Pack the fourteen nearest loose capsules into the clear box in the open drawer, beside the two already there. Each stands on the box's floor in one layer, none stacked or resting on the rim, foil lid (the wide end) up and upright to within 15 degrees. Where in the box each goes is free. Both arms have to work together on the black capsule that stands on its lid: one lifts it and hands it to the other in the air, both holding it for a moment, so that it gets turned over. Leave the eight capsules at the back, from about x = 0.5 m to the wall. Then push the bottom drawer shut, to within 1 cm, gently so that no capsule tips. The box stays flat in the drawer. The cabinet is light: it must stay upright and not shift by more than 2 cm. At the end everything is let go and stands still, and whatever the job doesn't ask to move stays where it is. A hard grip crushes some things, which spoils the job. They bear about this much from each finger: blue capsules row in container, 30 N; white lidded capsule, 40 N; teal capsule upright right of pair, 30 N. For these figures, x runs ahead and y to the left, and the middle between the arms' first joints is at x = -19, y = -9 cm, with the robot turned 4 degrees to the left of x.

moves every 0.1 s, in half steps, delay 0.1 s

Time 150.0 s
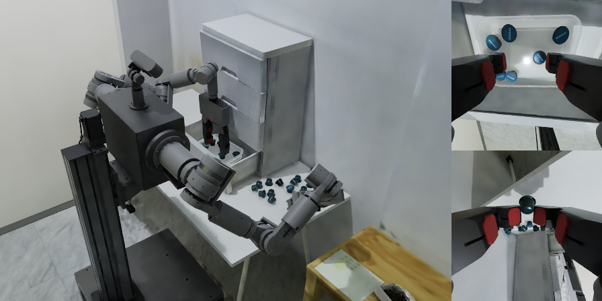C534 R585808604495575566400499493003e538757502 L492804712503600509561505421106e429723720

L522514476503500502500
L517510480
L513506485
L511502488
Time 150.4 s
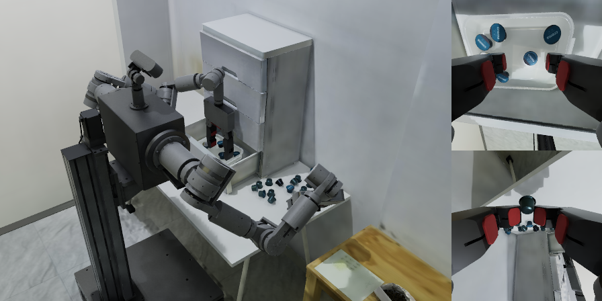C534 R585808604495575566400499493003e538757502 L496806708501599510561507421106e434723714

L510500490
L507500490
L506500492
L501492498
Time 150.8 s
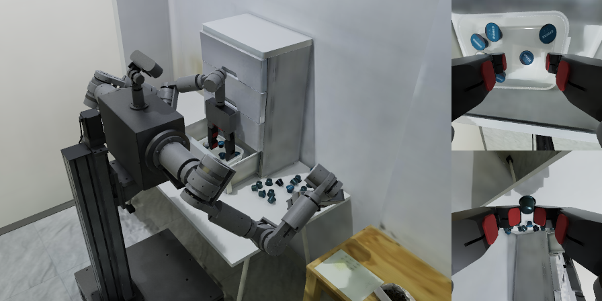C534 R585808604495575566400499493003e538757502 L497806706501599510561507421106e435722712

L498484503
L497462505
L495442504
L489422505502502497500
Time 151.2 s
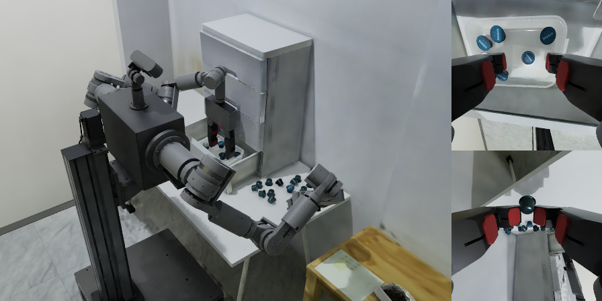C534 R585808604495575566400499493003e538757502 L496799707501599511561508421106e435718713

L483410503502506494500
L473404503503508490500
L464404506503508485500
L464412506503508485500
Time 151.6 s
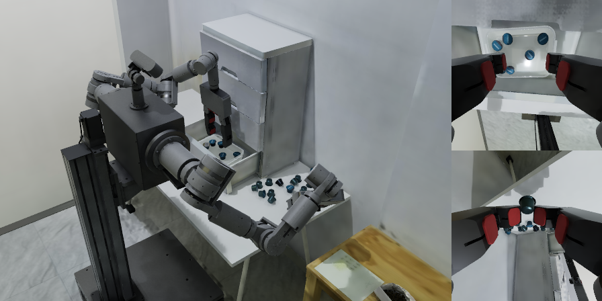C534 R585808604495575566400499493003e538757502 L492780706510599512557504418106e434713716

L467420506503508485500
L475444504503506490500e482470532
L485466504502504494500e482468532
L493486503
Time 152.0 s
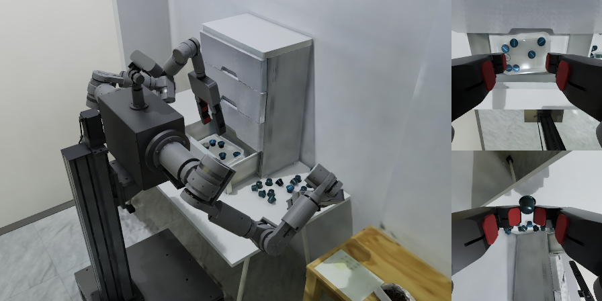C534 R585808604495575566400499493003e538757502 L487767708518598513554501416106e432710721

L498496499
hold
hold
hold
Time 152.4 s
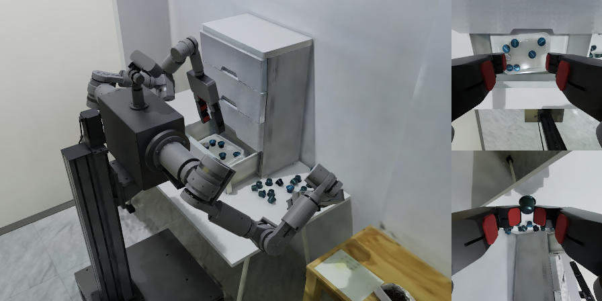C534 R585808604495575566400499493003e538757502 L487767708518597513554501416106e431709722

R497494500500504503508 L503500495498500499500
R493488500501506508500 L506500487496500499500
R479476505503520527500 L515504472489502495500
R464468509505532545500 L523506457484504491500e488510514
R451468514505544565500 L533508440476506488500e485520514
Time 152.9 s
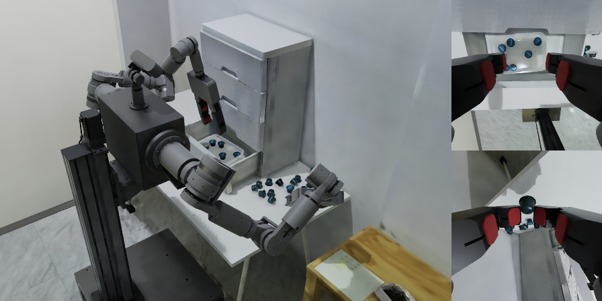C534 R582803605491572569402481507003e538757502 L490767702522597506552494415106e430711723

R440468519506552578500 L538508429472506488500
R434468520501552584500 L543508422469506488500
R434470517499550588500 L544508421468508487500
R436470518495548590500 L543508418469508485500
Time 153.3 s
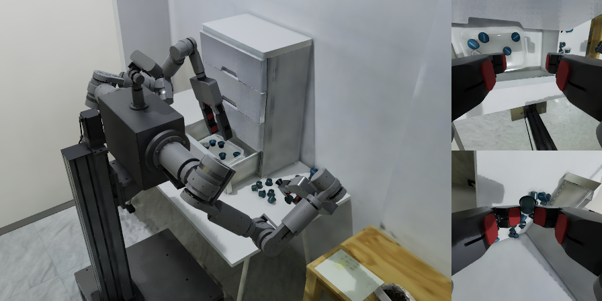C534 R569796609478561576439431539003e536760504 L498769687531594484547470417106e427718724

R436470518494546591500 L542510417469506485500
R434468520491540592500 L542504417469506485500
R434470517488538592500 L541500419469508485500
R436470518483534593500 L538492419469508485500
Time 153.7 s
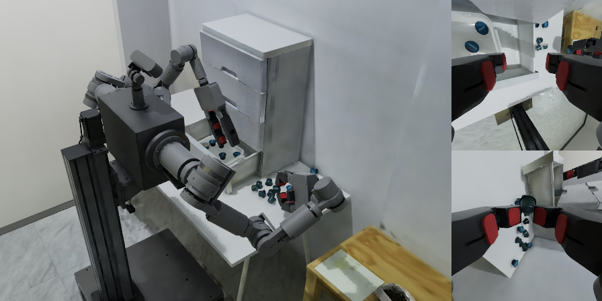C534 R556790613467547582510416553003e533763506 L507770670539584462538448424106e424730722

R434470517482530595500 L536486418468506487500
R436468518479526595500 L535482417468506487500
R436468518477524594500 L535480417470506486500
R437474524476518586500 L532488424475506490500
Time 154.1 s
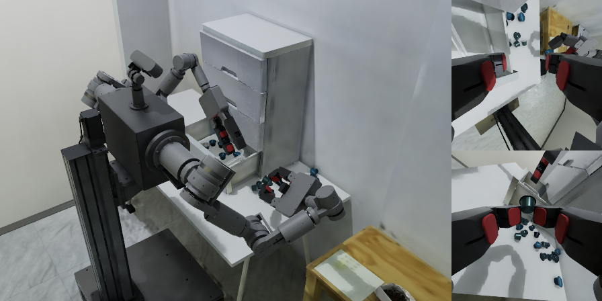C534 R543784616456533584570454555003e529766509 L515767653545569443529429436106e421741718

R438480529477514577500 L530496430480506491500
R448490539486508551500 L525502447486504492500
R454500544492504529500 L521506461491502496500
R470504535496502512500e484508508 L515508476
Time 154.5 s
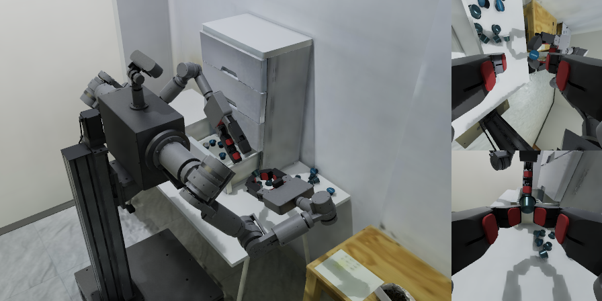C534 R531781624450523583584492553003e524769511 L520767641546560434523421444106e420747713

R481506526e490504503 L508508486e492500511
R494504513 L503506495e491498516
hold
hold
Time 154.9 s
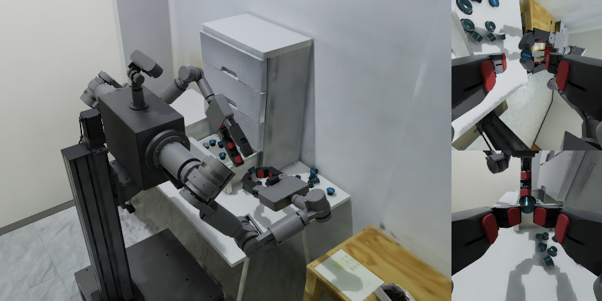C534 R529782627450523584585494552003e522770512 L521768638546559433522420444106e419748713

hold
R500500500500500500505 L505504496
L509506491
L519514484
L526524477
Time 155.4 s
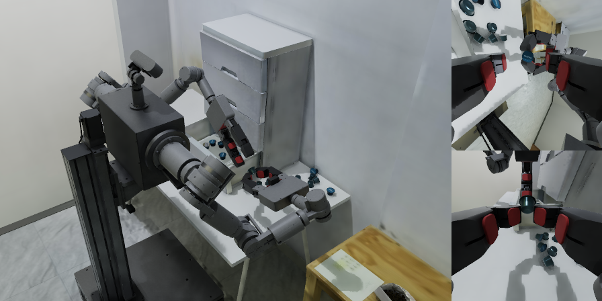C534 R529782627450523584585494552003e522770512 L523769638546559434523420444106e420748712

L529528469e505500496
L528528468e503498500
L522524472
L519520477
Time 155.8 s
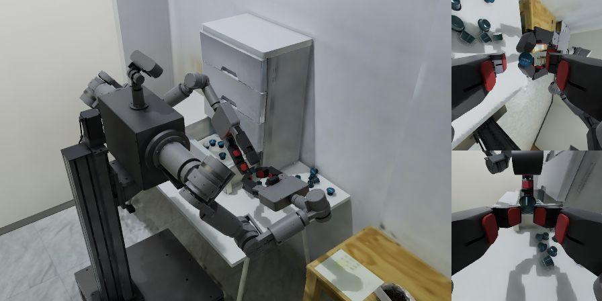C534 R529782627450523584585494552003e522770512 L528775632546559434523420444106e421748710

L512516486500500500495
L507508490500500500495e498494513
L503504495500500500489e495490521
L501502496498500499489
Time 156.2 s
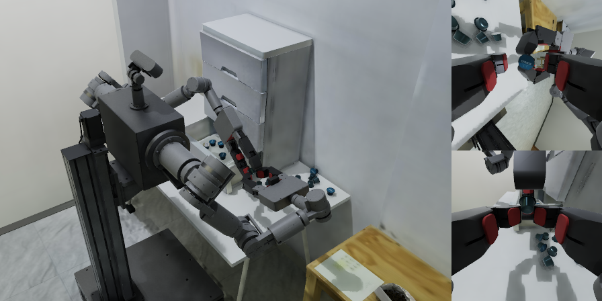C534 R529782627450523584585494552003e522770512 L530777628546559433522420444065e422748710

L501502498500500500489
L501500498500500500489
L501500498500500500489
L502504497500500500489e498492513
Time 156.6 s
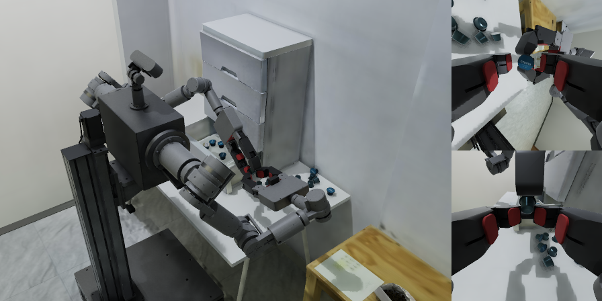C534 R529782627450523584585494552003e522770512 L531777628546559434522420444041e421747711

L503504495500500500489e498490516
L502504497500500500489
L503502500500500500489
R501500498 L500500500500500500492
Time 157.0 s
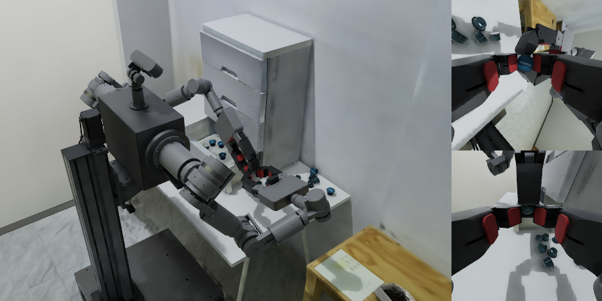C534 R529781627450522584585494553003e522770512 L531778627546559433521420444019e421746713

R502500494500500500540 L500502500500500500495
R503500492500500500540 L500500500500500500495
R506500492500500500540 L500500500500500500495
R506498492500500500540 Le499492512
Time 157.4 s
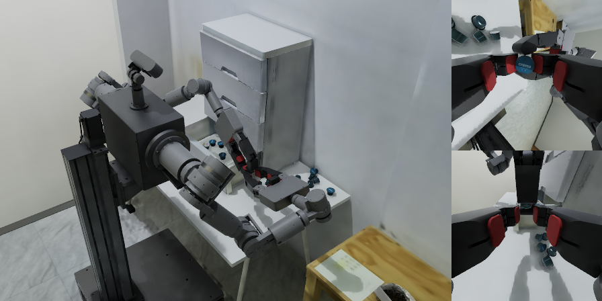C534 R530782626450523584585494552062e522770512 L531778627546559433522420444003e421746713

R504498491500500500540 L494494508e496488519
R503498492500500500524 L488486516
R521496478498498489509 L475470536502500501505
R537496462496498478500 L463458555
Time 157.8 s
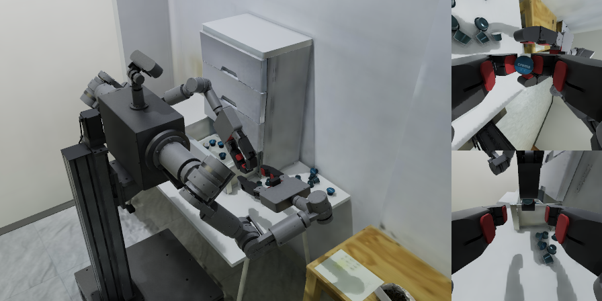C534 R531782624450524583585493553106e524769511 L529776630546559434522420444003e420744716

R547506472493494458500 L453464577510498507500
R549514486490492441500 L445474591517496514500
R552518495487486432500 L443490604528494520500
R552522500485482431500 L441506615535492523500
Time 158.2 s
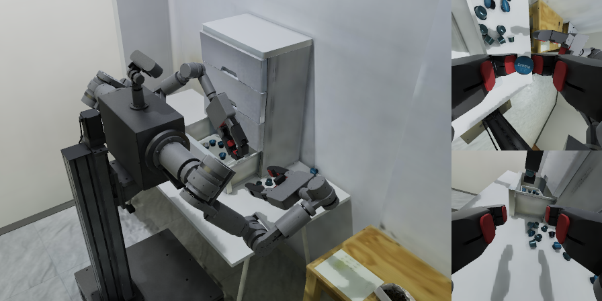C534 R540783619457544579576470558106e531764510 L519770647543568440529427438003e419735725

R553524501483478431500 L439518616539492525500
R550522501480474432500 L438524615539492528500
R550522501477470432500 L434538607538492527500
R550522501475468435500 L434550603536492525500e521472488
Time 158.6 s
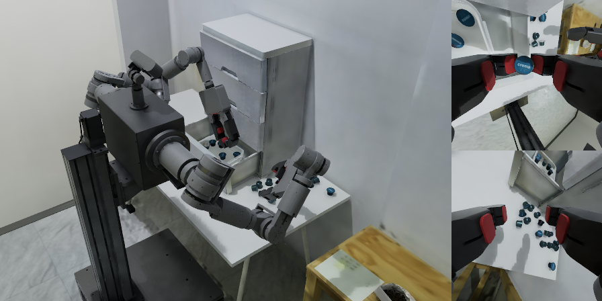C534 R553789619476574563537447576106e541753517 L505774673530590467546456422003e422718730

R552522503471464440500 L432562599536492525500e522494479
R552522503469460444500 L433566597538492527500
R552520503467458447500 L439568589534494524500
R550520501464458450500 L443570584532494520500
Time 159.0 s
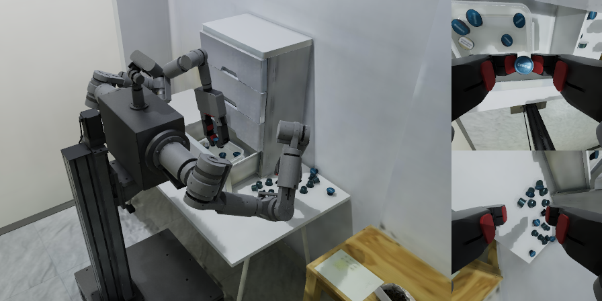C534 R563794619496591540492460591106e547740531 L491788694513599493556487418003e425717727

R549522503461456455500 L460570560522496513500e509552474
R549524503457456460500e479448595 L476572537513498509500e504570471
R539530503468466470500e469474578 L491556516507498505500
R529538504475476480500 L498536506
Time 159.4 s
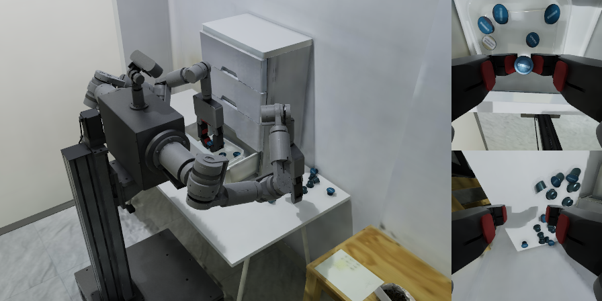C534 R573799620516597516457492590106e546730545 L484802703505600505558501419003e426724724

R517534504485488490500 L500516503
R508526503495496497500 L502504501e502520487
R502512501e489518505 Le503518485
Re491514506
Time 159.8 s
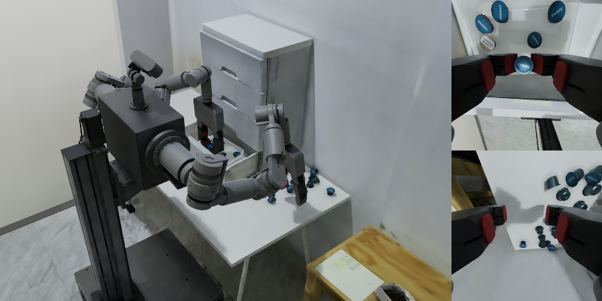C534 R575804620519598511452499588106e543729550 L485803703505600506558502419003e426727722

hold
hold
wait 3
R502506501
R500512503501496498500
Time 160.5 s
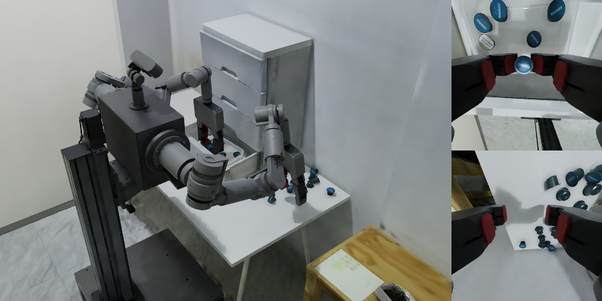C534 R575805620519598511453500588106e542732551 L485803703505600505558501419003e426728721

R499526504
R498538506500494500500
R499542504e481532499
R499542502e478536499
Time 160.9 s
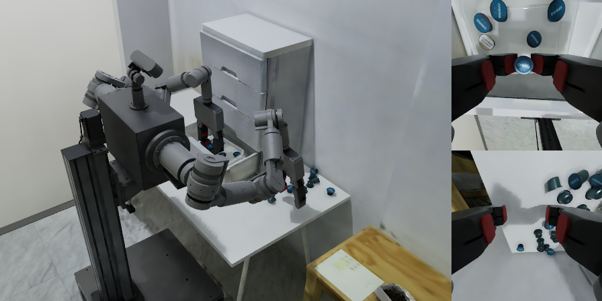C534 R575811621519597512449500586106e541735550 L485803703505600505558501419003e426728721

R499536502
R498530499
R495520497
R492514494
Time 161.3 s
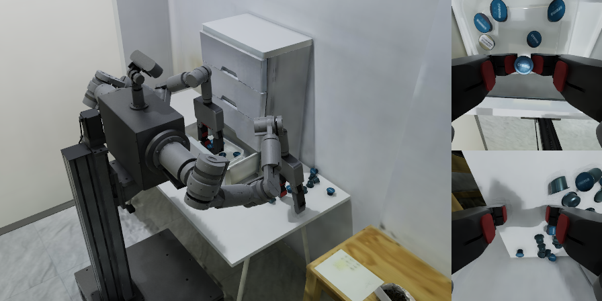C534 R574818621519598511449500586106e538740549 L485803703505600505558501419003e426728721

R484506488
R478502482
R473500479
R473500479e483528493
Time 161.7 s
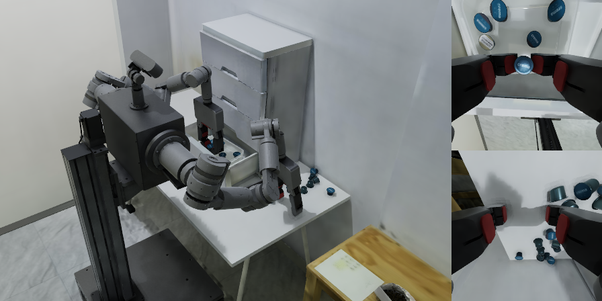C534 R570818618519597512448500586106e537743547 L485803703505600505558501419003e426728721

R472500478e480530493
R472502478
R472502480
R473500479
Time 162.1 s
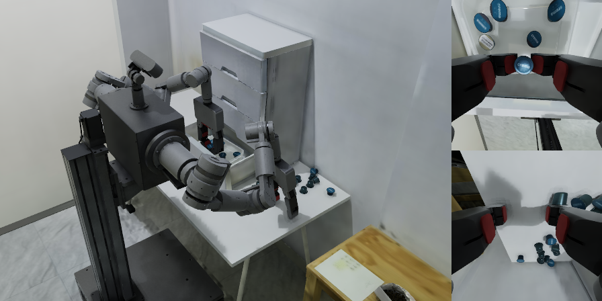C534 R564818614519597512448500586106e534748545 L485803703505600505558501419003e426728721

R480494483
R486488488
R495468497
R500450500
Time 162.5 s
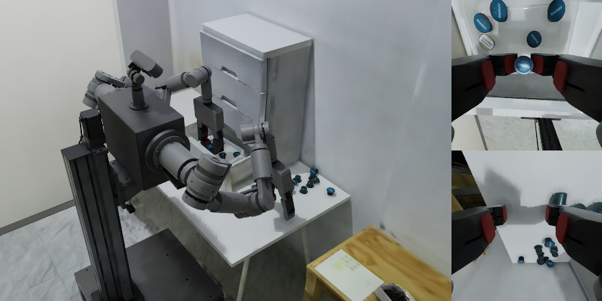C534 R561816610519598511449500586106e534748546 L485803703505600505558501419003e426728721

R486438512496490502500
R473436520493482507500
R447450541487466515500
R426468556481452521500
